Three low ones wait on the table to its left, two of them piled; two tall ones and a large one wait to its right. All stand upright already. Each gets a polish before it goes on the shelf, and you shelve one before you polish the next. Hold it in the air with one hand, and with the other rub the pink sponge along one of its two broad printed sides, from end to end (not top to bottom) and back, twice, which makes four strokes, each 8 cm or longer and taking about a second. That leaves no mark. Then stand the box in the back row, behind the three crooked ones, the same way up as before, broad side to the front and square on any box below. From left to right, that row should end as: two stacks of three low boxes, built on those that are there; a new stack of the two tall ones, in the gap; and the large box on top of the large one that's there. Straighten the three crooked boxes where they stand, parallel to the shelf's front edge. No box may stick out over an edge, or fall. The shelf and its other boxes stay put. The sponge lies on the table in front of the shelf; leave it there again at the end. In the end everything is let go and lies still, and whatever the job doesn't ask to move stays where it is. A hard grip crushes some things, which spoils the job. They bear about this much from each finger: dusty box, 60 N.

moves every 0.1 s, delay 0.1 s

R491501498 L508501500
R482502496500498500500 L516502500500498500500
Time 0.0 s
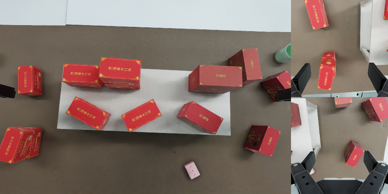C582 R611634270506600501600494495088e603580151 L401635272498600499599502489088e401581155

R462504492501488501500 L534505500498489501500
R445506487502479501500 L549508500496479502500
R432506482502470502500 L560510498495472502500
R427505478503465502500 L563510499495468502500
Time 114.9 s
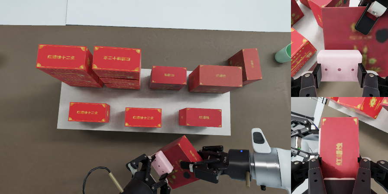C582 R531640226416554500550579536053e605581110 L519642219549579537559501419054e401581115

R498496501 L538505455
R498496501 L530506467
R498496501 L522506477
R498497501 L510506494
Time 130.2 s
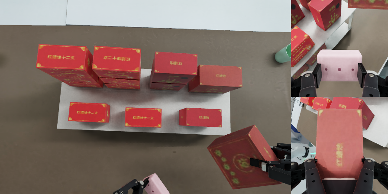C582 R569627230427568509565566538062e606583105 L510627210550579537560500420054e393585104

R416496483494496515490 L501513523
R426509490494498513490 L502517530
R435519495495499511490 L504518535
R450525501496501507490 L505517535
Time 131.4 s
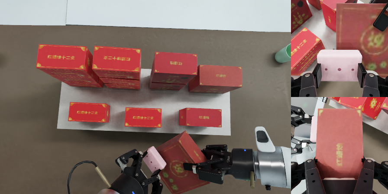C582 R532638226416555498550578538062e607581111 L510636226549580536560499420054e399581115

R496497502500503501490 L503499506
R496497502500503501490 L503499506
R497498501 L502499506
R498499500 L502500505
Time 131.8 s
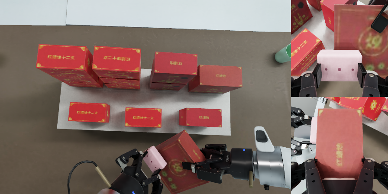C582 R531638227416554500550578538062e607581111 L510636227549579536560499420054e399581116

L502501503
R500499498 L502501501
R501498498
R501498498
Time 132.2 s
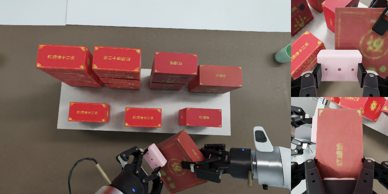C582 R531638227416554500550578537062e607581111 L511636228549579537560500420054e399581116

R501498498 L501499498
R501498498 L501499498
R501498498 L501500498
R501499498 L500500498
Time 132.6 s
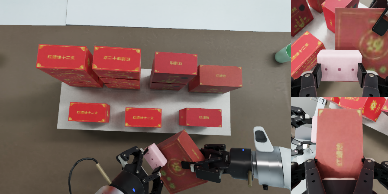C582 R531638227416554500550578536062e607581111 L511636228550579537560500420054e399581116

hold
hold
hold
hold
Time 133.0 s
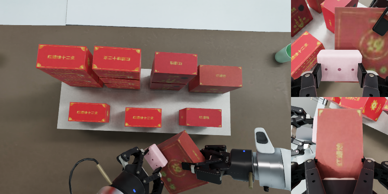C582 R531638227416554501550578537062e607581110 L511636228550579537559500420054e399581117

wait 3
L502507503
L505514507
L508514503
L510512498
L518509483
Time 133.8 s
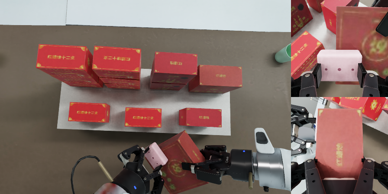C582 R531638227416554501550578536062e607581110 L512638229550579536559499420054e400580118

L525506469
R499498500 L534505456
R499497501 L538505446
R498494500 L538505443
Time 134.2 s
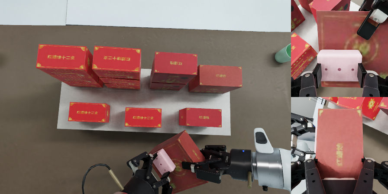C582 R532640227416555501551578536062e607581110 L520638220550578536559500419054e401581117

R497493500 L535505444
R497493500 L526507457
R497493500 L518507468
R497495500 L505507487
